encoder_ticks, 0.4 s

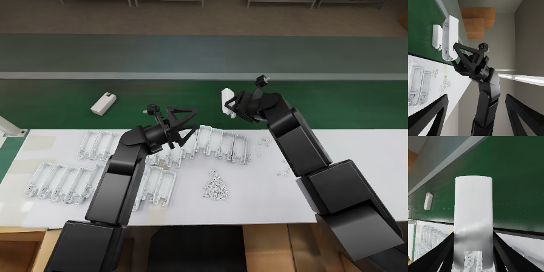R joints -21 13 25 -83 -63 -22 50, 620 -74 122, 51 58 -63, 0 -73 -68, 43. L joints 1 -7 -7 93 97 3 -53, 517 53 186, 49 -87 0, 0 0 100, 73. Torso joints 0. Base. Camera 217 28 609, 51 -1 -86, 1 -100 2
1808,2192,2329,1098,1330,1797,2612,43,2064,1968,1964,3103,3151,2085,1443,73,0,0,0,2048

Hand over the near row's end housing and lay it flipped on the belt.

1734,2194,2427,1188,1451,1751,2613,30,2063,1968,1964,3105,3152,2085,1442,74,0,0,0,2048
